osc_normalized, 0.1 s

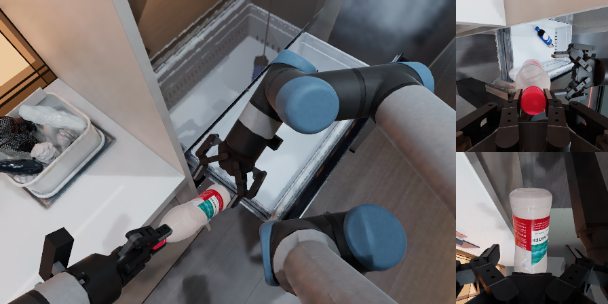R 291 -141 480, 4 79 -61, -100 5 0, 85. L 298 -2 530, -4 -76 -65, -3 -65 76, 27. Camera 146 -20 1057, 28 -33 -90, -78 -62 -2

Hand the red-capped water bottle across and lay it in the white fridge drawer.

[0.004, 0.063, -0.049, 0.000, 0.000, 0.000, -1.00, 0.000, -0.002, 0.000, 0.000, 0.000, 0.000, 0.99]
